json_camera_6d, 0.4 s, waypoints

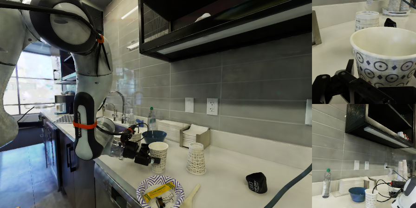R 22 235 568, 98 17 -6, -7 8 -99, 83. Camera 346, 0 -100 -8
{"arm": {"position": [0.022, 0.235, 0.568], "rotation": [0.168, -0.981, -0.091, -0.072, 0.080, -0.994], "gripper": 0.083}}

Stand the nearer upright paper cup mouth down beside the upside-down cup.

{"arm": {"position": [0.020, 0.236, 0.568], "rotation": [0.170, -0.981, -0.088, -0.071, 0.077, -0.995], "gripper": 0.082}}
